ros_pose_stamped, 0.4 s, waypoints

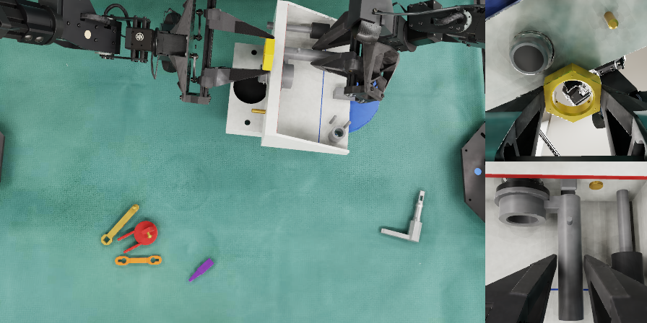R 152 -115 132, 9 71 -70, 99 -11 2, 17. L 134 -29 174, -7 -100 -1, 90 -7 43, 42. Camera -143 22 801, 20 -4 -98, 2 -100 4
right_pose: {position: {x: 0.1524, y: -0.1154, z: 0.1317}, orientation: {x: -0.684, y: -0.617, z: -0.296, w: 0.252}}
right_gripper: {position: 0.0168}
left_pose: {position: {x: 0.1342, y: -0.0294, z: 0.1735}, orientation: {x: 0.615, y: 0.359, z: -0.398, w: 0.579}}
left_gripper: {position: 0.0416}

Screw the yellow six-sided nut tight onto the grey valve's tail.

right_pose: {position: {x: 0.1511, y: -0.1125, z: 0.1354}, orientation: {x: -0.686, y: -0.612, z: -0.296, w: 0.260}}
right_gripper: {position: 0.0000}
left_pose: {position: {x: 0.1325, y: -0.0296, z: 0.1732}, orientation: {x: 0.616, y: 0.357, z: -0.398, w: 0.579}}
left_gripper: {position: 0.0000}
